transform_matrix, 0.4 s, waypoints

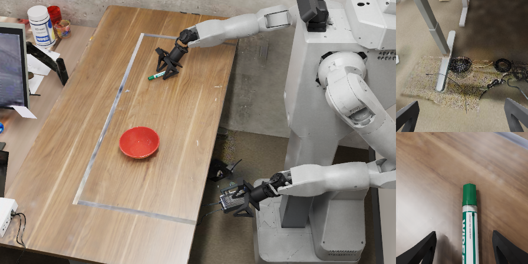R 660 -362 18, 61 37 -70, 50 -86 -2, 60. L 338 289 -97, 79 8 -61, -1 -99 -15, 89. Base. Head 0 50. Camera 478 1371 1556, 0 -66 -75, -100 -1 0
right matrix: 0.614 0.505 0.607 0.660 0.342 -0.863 0.372 -0.362 0.711 -0.021 -0.702 0.018; gripper: 0.060
left matrix: 0.614 -0.013 0.789 0.338 -0.126 -0.989 0.081 0.289 0.779 -0.149 -0.609 -0.097; gripper: 0.089
base: 0.000 0.000 0.000
head: 0.000 0.865

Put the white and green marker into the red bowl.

right matrix: 0.608 0.507 0.611 0.664 0.348 -0.862 0.370 -0.358 0.714 -0.012 -0.700 0.015; gripper: 0.000
left matrix: 0.614 -0.014 0.789 0.338 -0.126 -0.989 0.080 0.289 0.779 -0.149 -0.609 -0.097
base: 0.000 0.000 -0.001
head: 0.000 0.862
